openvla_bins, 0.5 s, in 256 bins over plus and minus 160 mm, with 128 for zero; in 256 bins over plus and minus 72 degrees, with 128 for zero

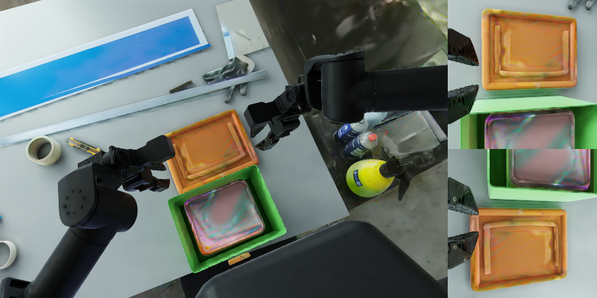R 94 -26 842, -35 38 85, -37 -89 25, 25. L -166 73 807, 30 15 94, 37 89 -26, 29. Camera 986, 0 -28 -96

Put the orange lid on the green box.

129 121 147 128 128 127 68 123 126 147 128 128 128 76
